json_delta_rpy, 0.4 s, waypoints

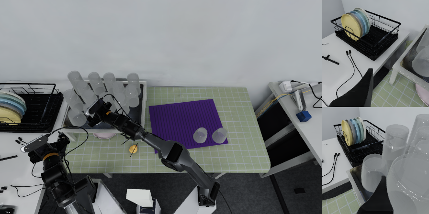R 332 284 301, 46 81 -37, 87 -50 -1, 68. L 154 414 341, 70 55 -46, 62 -79 0, 91. Camera -114 -50 1084, 52 -1 -86, 2 -100 2

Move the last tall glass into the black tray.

{"right": {"position": {"x": 1.7, "y": 3.1, "z": -1.1}, "rotation": {"roll": -0.3, "pitch": -0.1, "yaw": 0.1}, "grip": 0.47}, "left": {"position": {"x": 0.0, "y": 0.1, "z": 0.0}, "rotation": {"roll": 0.0, "pitch": 0.0, "yaw": 0.1}}}
